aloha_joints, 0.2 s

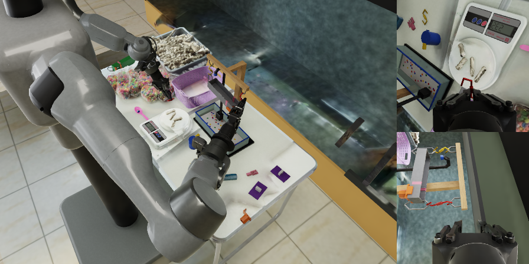R joints -28 14 -59 105 -20 -9 50, 497 -220 377, 88 48 6, -2 -9 100, 33. L joints 27 -33 42 -96 47 -14 36, 418 194 111, 25 -36 -90, -44 79 -43, 7. Camera -15 -706 1059, 35 53 -77, 83 -55 0
[0.464, -0.568, 0.739, -1.671, 0.824, -0.250, 0.620, 0.08, -0.491, 0.252, -1.028, 1.829, -0.357, -0.162, 0.873, 0.37]

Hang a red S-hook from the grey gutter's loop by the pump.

[0.436, -0.623, 0.660, -1.560, 0.562, -0.327, 0.626, 0.00, -0.491, 0.252, -1.028, 1.829, -0.357, -0.162, 0.873, 0.37]
